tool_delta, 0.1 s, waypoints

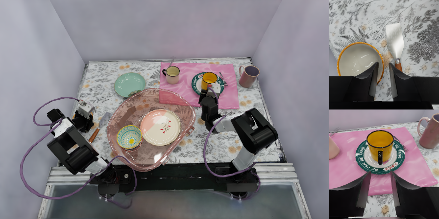R 220 849 594, 21 15 97, 98 -1 -21, 42. L -422 895 453, 31 65 69, 86 12 -50, 24. Camera 952, -2 86 51, 100 3 0

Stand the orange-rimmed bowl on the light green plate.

R500501500500499499501 L499498500501500499499
